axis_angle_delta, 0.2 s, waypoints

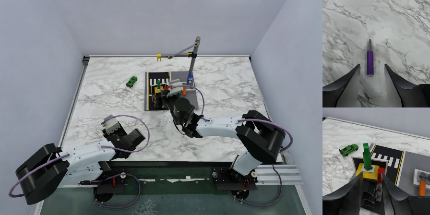R 355 17 189, 94 34 -1, 34 -94 2, 26. L 211 273 52, 78 52 -35, 57 -82 5, 36. Camera -108 40 840, 49 -1 -87, -1 -100 0

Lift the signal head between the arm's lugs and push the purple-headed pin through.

right position: 0.1 0.7 -0.4; rotation: 0.04 0.07 -1.00 5.9; gripper: 2.6
left position: -0.4 -0.7 -2.3; rotation: -0.22 0.97 0.02 0.6; gripper: 3.5
